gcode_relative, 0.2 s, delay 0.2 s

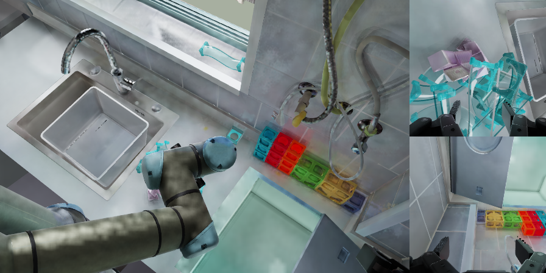R 377 -285 628, 48 -3 -87, 1 100 -3, 88. L 408 212 301, 0 44 -90, 29 86 42, 58. Camera 166 -47 1156, 39 27 -88, 56 -83 0

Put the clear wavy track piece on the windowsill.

T2 G91 G1 X-0.1 Y0.9 Z-1.7 A0.0 B0.0 C0.0 S57.9
